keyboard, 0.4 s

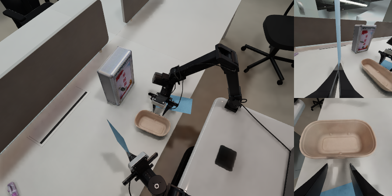R 65 922 489, -31 72 -62, -89 1 45, 54. L -73 774 216, -66 7 75, 75 -1 66, 2. Camera 956, 0 85 53, 100 0 0

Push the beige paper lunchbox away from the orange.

R> a14 f5 s19 e1 L> x2
